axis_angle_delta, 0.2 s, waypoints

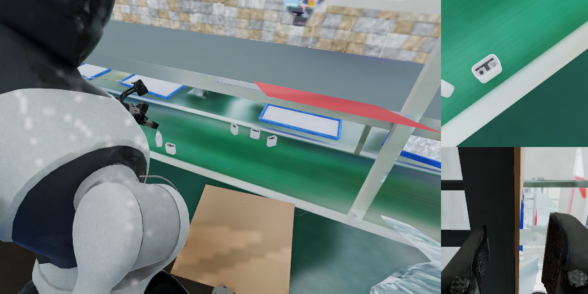R 170 -252 2, 86 51 0, 0 1 100, 35. L 359 346 245, 80 -22 -56, -26 -97 1, 120. Camera -59 -474 821, 54 55 -64, 72 -70 0

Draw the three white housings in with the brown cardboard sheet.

right position: 1.8 0.7 0.1; rotation: 0.59 -0.47 -0.66 0.6; gripper: 2.0
